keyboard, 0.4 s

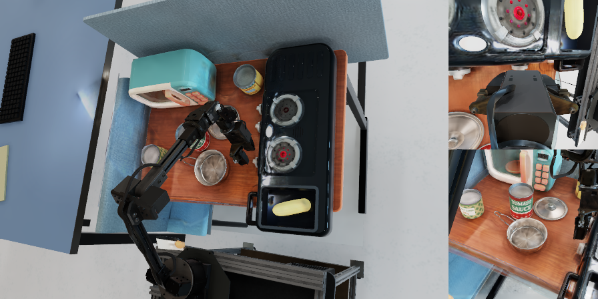R -353 834 201, 14 87 -47, -6 -47 -88, 39. Camera 892, -43 87 23, 89 45 0

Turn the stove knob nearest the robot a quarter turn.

> f11 w1 k2 e1 j3 z2
